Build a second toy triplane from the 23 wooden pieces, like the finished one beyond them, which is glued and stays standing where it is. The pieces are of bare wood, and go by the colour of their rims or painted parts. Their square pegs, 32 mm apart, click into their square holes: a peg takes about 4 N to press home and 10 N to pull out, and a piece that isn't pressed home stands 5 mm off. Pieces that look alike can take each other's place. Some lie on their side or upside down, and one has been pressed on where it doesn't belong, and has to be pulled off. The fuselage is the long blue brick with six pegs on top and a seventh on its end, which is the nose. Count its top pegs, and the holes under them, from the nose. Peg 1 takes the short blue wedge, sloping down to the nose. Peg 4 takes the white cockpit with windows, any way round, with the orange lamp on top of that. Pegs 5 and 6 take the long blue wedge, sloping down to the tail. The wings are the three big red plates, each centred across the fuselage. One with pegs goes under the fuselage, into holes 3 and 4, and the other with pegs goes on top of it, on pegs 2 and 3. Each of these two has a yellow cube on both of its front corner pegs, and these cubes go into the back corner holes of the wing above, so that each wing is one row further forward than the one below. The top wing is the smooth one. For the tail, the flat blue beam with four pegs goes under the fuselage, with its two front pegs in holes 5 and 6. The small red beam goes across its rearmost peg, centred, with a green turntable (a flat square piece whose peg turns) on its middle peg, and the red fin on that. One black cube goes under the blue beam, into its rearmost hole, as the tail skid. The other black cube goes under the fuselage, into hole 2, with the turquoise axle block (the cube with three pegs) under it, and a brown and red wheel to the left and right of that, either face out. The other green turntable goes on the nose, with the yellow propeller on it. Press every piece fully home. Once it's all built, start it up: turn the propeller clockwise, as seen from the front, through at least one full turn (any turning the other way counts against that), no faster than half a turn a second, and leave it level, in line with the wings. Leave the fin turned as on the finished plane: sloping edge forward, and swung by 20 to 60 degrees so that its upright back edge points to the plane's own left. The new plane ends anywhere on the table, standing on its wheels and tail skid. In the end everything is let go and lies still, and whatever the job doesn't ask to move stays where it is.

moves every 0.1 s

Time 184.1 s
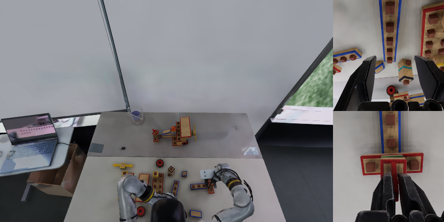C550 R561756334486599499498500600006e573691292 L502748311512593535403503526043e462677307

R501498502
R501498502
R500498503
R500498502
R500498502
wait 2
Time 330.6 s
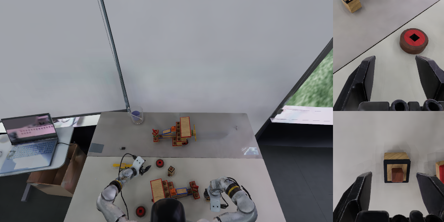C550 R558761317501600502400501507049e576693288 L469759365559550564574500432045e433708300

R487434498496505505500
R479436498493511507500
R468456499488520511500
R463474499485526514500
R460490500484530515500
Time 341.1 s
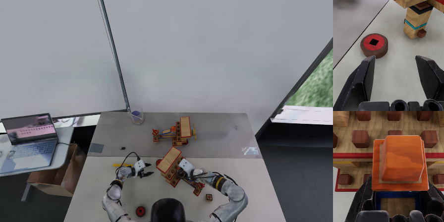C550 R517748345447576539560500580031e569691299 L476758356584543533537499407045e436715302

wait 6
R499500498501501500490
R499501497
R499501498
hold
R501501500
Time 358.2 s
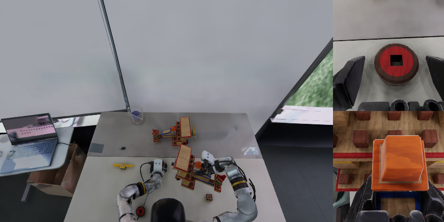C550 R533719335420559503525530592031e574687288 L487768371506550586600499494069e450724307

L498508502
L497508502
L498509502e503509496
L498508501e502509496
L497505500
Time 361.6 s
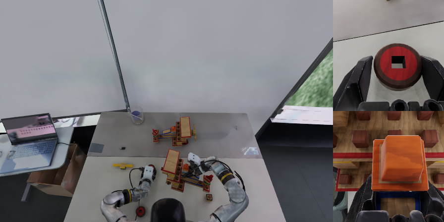C550 R520731336422562492520537591031e569689298 L473762359512544589598510482051e433719297

R499499503 L496467480514515500490
R499498502 L495470484513513500490
R499498501 L504471483513516501490
R500498501 L507471481514518502490
R500498501 L503470479516519505490
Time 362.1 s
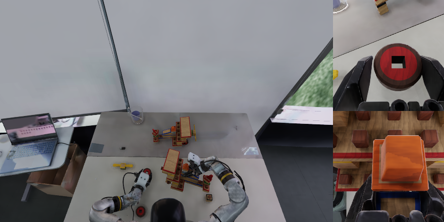C550 R520731337422562493521536591031e569689298 L469755350527534590591522465051e425713289

R499498501 L510472478516521505490
L514474480516521505490
L515475480516521505490
L515476481515521506490
L515477480515521506490
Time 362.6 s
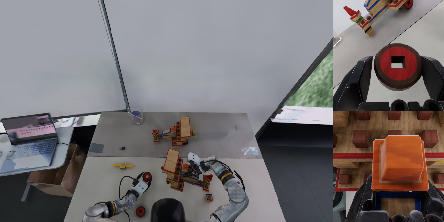C550 R520731337422562493521536591031e569689298 L472749341547524585574542447051e422707283

L514478479515521506490
L514478479515522506490
L513479478514521507490
L512480478514521507490
L513479478514521506490
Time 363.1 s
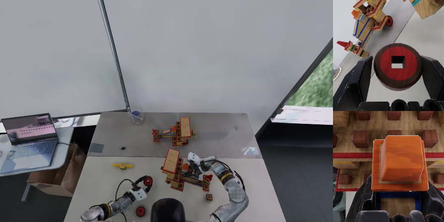C550 R520731337422562494520536591031e569689298 L475743333567519572550561438051e420703278

L514479478514522506490
L512479479515521507490
L512479478515521507490
L511480477514521507490
L511481477514522507490
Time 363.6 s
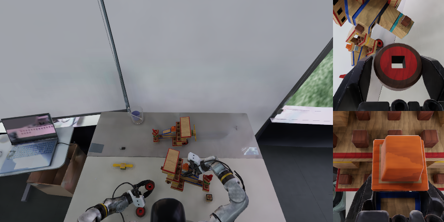C550 R520731337422562494520535591031e569689298 L478738324582519554522577440051e420699275

L514483478514522507490
L516485479514521508490
L522490483514520508490
L528493486514520508490
L533500493513517508490
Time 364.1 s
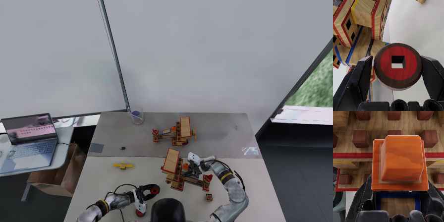C550 R520731337422562494520535591031e569689298 L487736318591524533494588453051e421699277

L533503498512513506490
L530504501510510505490
L524502502509507504490
L516498501507505502490
L512497503505504500490
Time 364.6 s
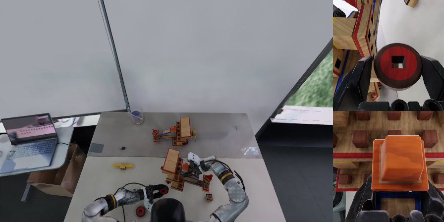C550 R520731337422562494520535591031e569689298 L497740319592529526482591463051e423703285

L511496504504504500490
L510497506504504500490
L508496506503504500490
L508496505503503499490
L508495504503503499490
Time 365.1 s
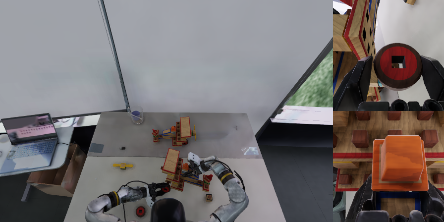C550 R520731337422562494520535591031e569689298 L499742322592530525479591465051e424705289

L509495504503504499490
L507494504503503499490
L505492502503503499490
L504491499503503498490
L504491499503503498490
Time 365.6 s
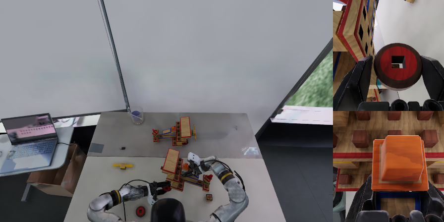C550 R520731337422562494520535591031e569689298 L500743323592531524478591465051e425706291

L504490498503503498490
L504490498502503498490
L503492498501502498490
L502495498
L501497499
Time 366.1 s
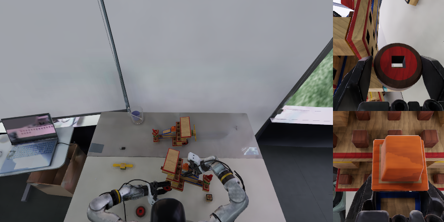C550 R520731337422562494520535591031e569689298 L501741323593529523479592468051e425706291

hold
hold
hold
hold
L500501503
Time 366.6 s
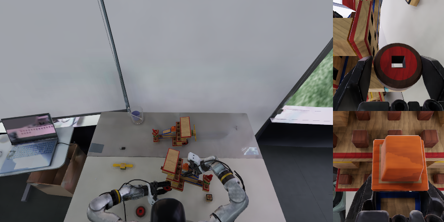C550 R520731337422562494520535591031e569689298 L501741323593529523479592468051e425706291

L500502505501501500490
L500503508
L500503508502501499490
L500502506
L500502503
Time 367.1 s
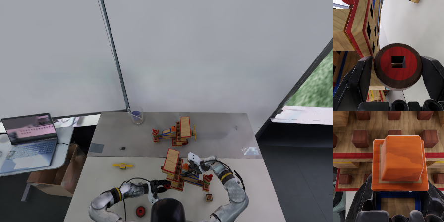C550 R520731337422562494520535591031e569689298 L501742325593528522480593469051e426706293

hold
hold
hold
L499502500
L498502501
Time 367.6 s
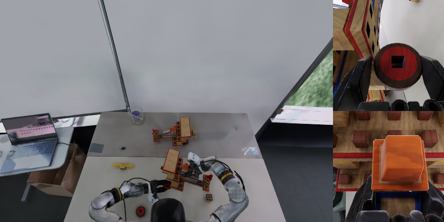C550 R520731337422562494520535591031e569689298 L501742325593528522480593470051e427707293

L499502500
hold
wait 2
L500501501
hold
L500501502
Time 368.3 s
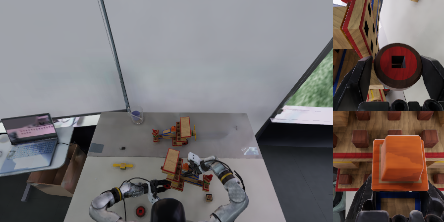C550 R520731337422562494520535591031e569689298 L501742326593528522480593470051e427707293

L500501502
L500501502
L500501503
L500502503
L500502504
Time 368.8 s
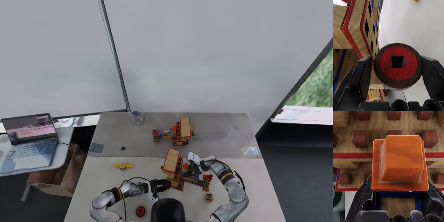C550 R520731337422562494521535591031e569689298 L501743326594527522480593470051e427707293

L500501503
L499501503
L499501502
L499501502
L499501502
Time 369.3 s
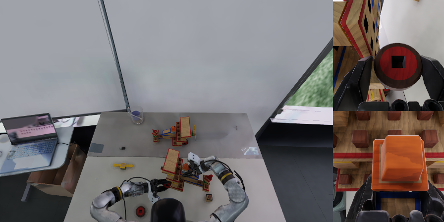C550 R520731337422562493520536591031e569689298 L501743327594527522480593470051e427707294

hold
hold
R500500499499499500490 L499501505501499501490
R499500498 L498502508501498501490
R498499497499498501490 L498502511501497501490
R498499495498498501490 L498501512501496501490
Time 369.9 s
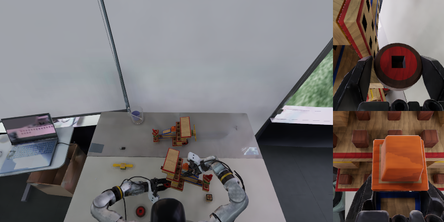C550 R520731337422562494521535591031e569689298 L501743328594528522479593470051e428708294

R498499495498497501490 L497501511501496500490
R498499495498497501490 L497500509501496500490
R498499495498497501490 L497500508501497500490
R498499494498497501490 L497500507501497501490
R498499494498497501490 L497500507501497501490
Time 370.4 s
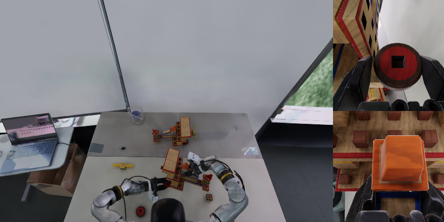C550 R519731337422562494520535591031e569689298 L501743328594528522480593470051e428708295

R499500496 L498500504501498500490
R500500498499500500490 L499499501500499500490
R501500500 L500499497500500499490
R501501500500501499490 L501499495499501499490
L501499495
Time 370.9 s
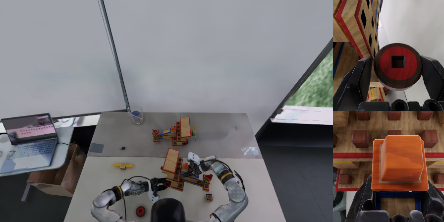C550 R519731337421561493520536591031e569689298 L501743328594527522480593470051e428708294

L501500496
R501501502 L501500497
R502501502 L501500498
R502501501 L501500498
L501500497
L501500497
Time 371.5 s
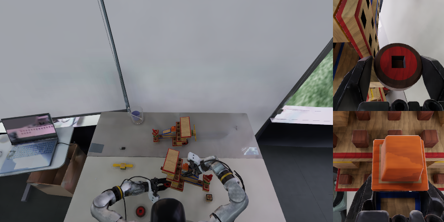C550 R519731337422562493520536591031e569689298 L502743328594527522480593470051e428708294

hold
hold
hold
hold
L500500499500501500516
L500500500500501500516
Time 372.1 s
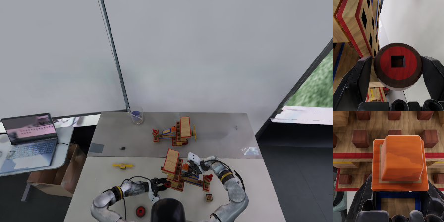C550 R520731337422562493520536591031e569689298 L502743328594527522480593470052e428708294

L500500500500500500513
hold
L501499498
hold
hold
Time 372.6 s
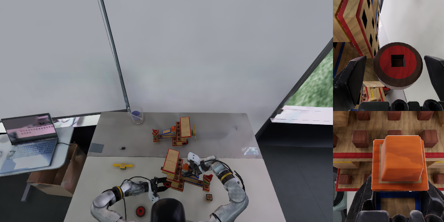C550 R520731337422562493520536591031e569689298 L502743328594527522480593470066e427707294

L489497498
L478494497
L468495489491499506500
L465498483483498512500
L465499478476496515500
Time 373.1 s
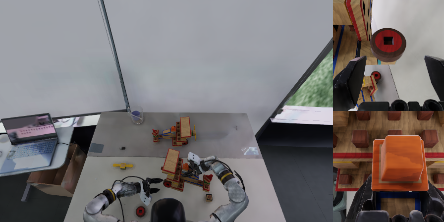C550 R520731337422562493520536591031e569689298 L489742324589539523472587458066e423701287

L470500474472497515500
L470506474471497516500
L469510474470496516500
L468519474470495516500
L467525476471495517500
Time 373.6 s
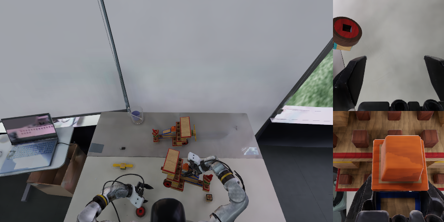C550 R520731337422562493520536591031e569689298 L475746313575566504458552426066e421696279

L466535477471495518500
L464542478471494519500
L463547478471493519500
L462548478471493519500
L473531486481495513500
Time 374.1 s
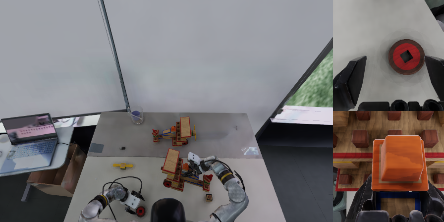C550 R520731337422562493520536591031e569689298 L462764303558579477457506410066e422699282

L486514493492497507500
L495504497498498502500
L497502498
L497502498
L498502498
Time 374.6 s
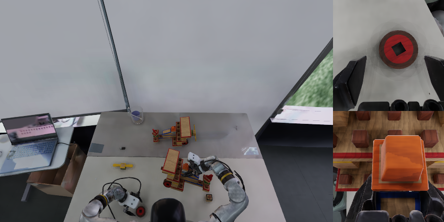C550 R520731337422562493520536591031e569689298 L460766302555579475459501409066e422700283

L498501498
L499501499
hold
hold
hold
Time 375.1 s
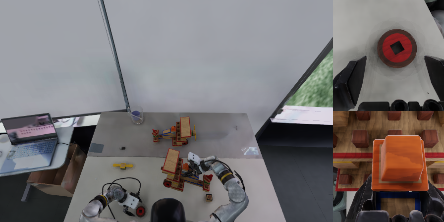C550 R520731337422562493520536591031e569689298 L459766302555579475459500409066e422700283

hold
L503504498
L505508497
L506509496
L505509496
L504508497
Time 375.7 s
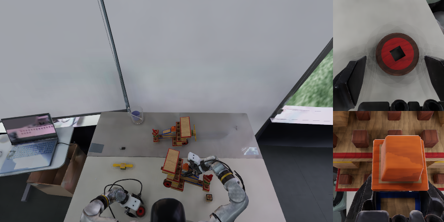C550 R520731337422562493520536591031e569689298 L461768301556579475459500409066e422701283

L503506498
L503506498
L504506497
L503505498
L501503499
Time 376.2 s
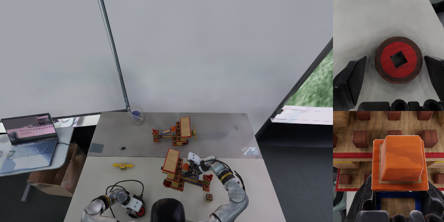C550 R520731337422562493520536591031e569689298 L463771300556579475459500409066e422702284

hold
L500501499500501501460
L500501499500501501460
L500501499500501501460
L500501500500501501460
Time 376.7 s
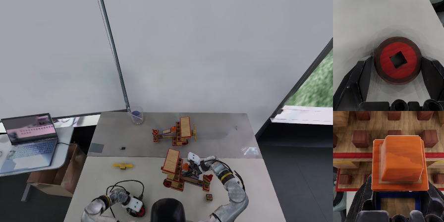C550 R520731337422562493520536591031e569689298 L463771300556579475459500409052e422702285

L500500500500501501460
hold
hold
hold
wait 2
R498500499506495500490
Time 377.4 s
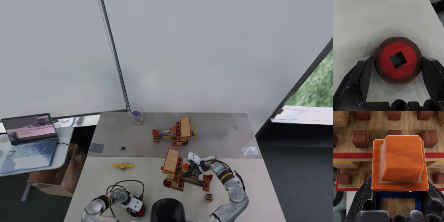C550 R520731337422562493520535591031e569689298 L463771300555580475458500409052e422702285

R496499498512490499490
R495500497516486497490
R495500496517485497490
R496500496517485497490
R496500496517485497490
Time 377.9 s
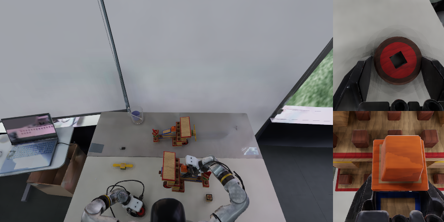C550 R518730336424565493502513599031e569689297 L463771300555580475458500409052e422702285

R495500497517486497490
R495500497517486497490
R495500498518486497490
R495501498518486498490
R495500498518486498490
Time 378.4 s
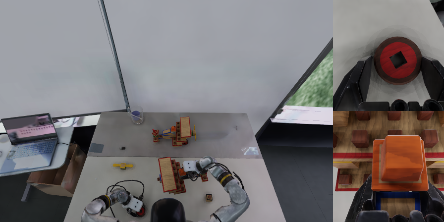C550 R516730334427568493479489597031e570689297 L463771300555580475458500409052e422702285

R495500498517486498490
R495499499518486497490
R495500499518486498490
R494500498518486498490 L502486504498498498490
R494500498517487498490 L504471507497496496490
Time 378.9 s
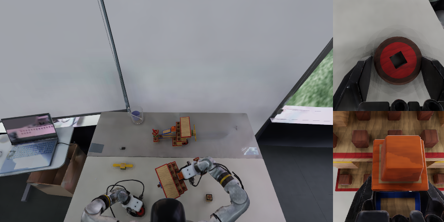C550 R514729333431572495458466584031e570690297 L463769300554580474459498409052e422702285

R495500499512492499490 L506473507497496495490
R495500500511493500490 L510472511496494492490
R495499501511492500490 L512469516494493490490
R495499500511492500490 L512466520494491489490
R495499500512492500490 L512464520493490489490
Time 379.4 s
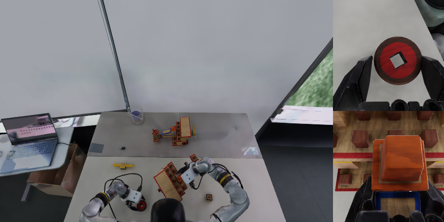C550 R513729332432574497446454571031e570690297 L466757305565571472466494406052e422699284

R495499501513492500490 L513462521493490488490
R495500500512492500490 L512464521494490489490
R495500500512491500490 L512464523494490488490
R494499499513490500490 L513462524493489487490
R494499500511492500490 L511467521494491489490
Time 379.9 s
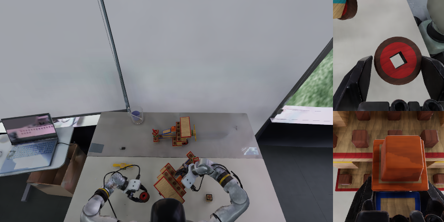C550 R512728331434575500436444553031e570690297 L470743313578557474478487403052e423697286

R494499500512491500490 L512471523493490488490
R493499499514489500490 L514473526493488486490
R492498499517487500490 L515476531492486484490
R492498499517487500490 L515479532491486484490
R494499500511492500490 L514485532491486484490
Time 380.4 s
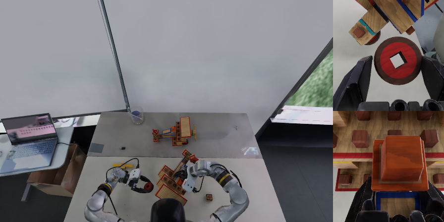C550 R510728330435576504427437527031e569690297 L476736323590538481489476403052e426699291

R495499500505496501490 L513488532491485484490
R496499501 L508490523495489488490
R496498502500501503490 L507490522496490490490
R497498502500502503490 L506490521497490490490
R497498503500502503490 L507492521496490490490
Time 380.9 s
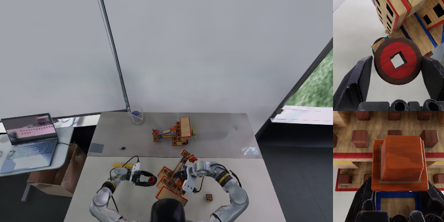C550 R510728330435576504427436523031e569690298 L480735330597523489497466406052e428703295

R498499502 L504491517498492492490
L505493512500495494490
L505496509501496496490
L506497508501496496490
L506497508502496496490
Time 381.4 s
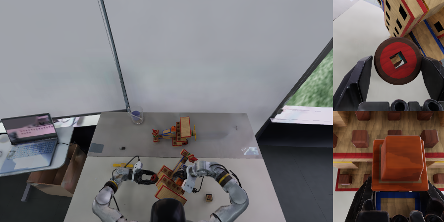C550 R509728331434575505428435525031e569690297 L482736333598517494501461408052e429706297

L507496507502496496490e500510499
L506496507502497496490e499510498
L504495506503498498490
L502492506504499498490
L499493506503498499490
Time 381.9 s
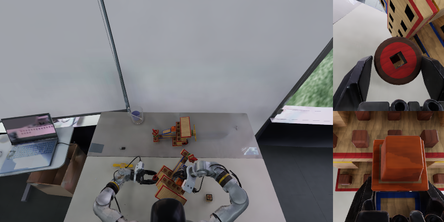C550 R509728331434575505428435525031e569690297 L485737334599514496502461408052e429709296

L499493505503498499490
L499494504503499499490
L499493504503499499490
L499495503
L500496502
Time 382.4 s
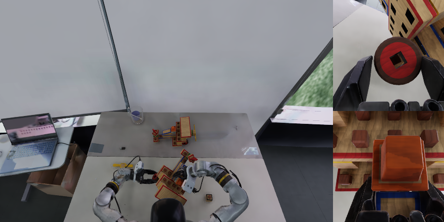C550 R509728331434575505428435525031e569690297 L485737335599514498503462408052e429709296

L500497502
L500498501
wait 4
L502501499499500499490
L504503499
L504503499
L505505498499500498490
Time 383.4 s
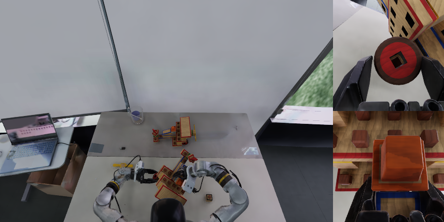C550 R509728331434575505428435525031e569690297 L485736335599513498503463407052e429709297

L506507497
L505506498
L503503499
L501503499
L501503498
L501502498
